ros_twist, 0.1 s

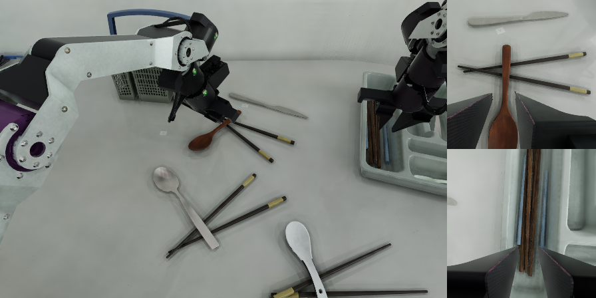R 472 -342 77, 23 -7 -97, -26 -96 0, 26. L 529 21 59, 37 -31 -88, -64 -77 0, 25. Camera 28 -1 467, 70 0 -72, 0 -100 0

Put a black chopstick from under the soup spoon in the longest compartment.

right_twist: {linear: {x: -0.153, y: 0.075, z: -0.021}, angular: {x: -0.01, y: 0.03, z: 1.20}}
right_gripper: {position: 0.026}
left_twist: {linear: {x: 0.000, y: 0.000, z: 0.000}, angular: {x: 0.00, y: 0.00, z: 0.00}}
left_gripper: {position: 0.026}
